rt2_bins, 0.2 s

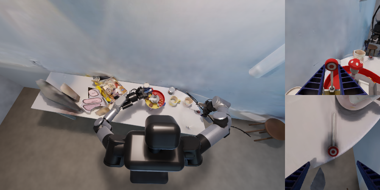R 364 -532 61, 6 17 -98, 94 -34 0, 101. L 498 -8 260, 46 -89 -2, -89 -46 0, 29. Camera -1 53 1270, 40 2 -92, 2 -100 -1

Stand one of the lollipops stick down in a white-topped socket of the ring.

0 128 128 128 128 128 128 3 128 128 125 128 128 128 255
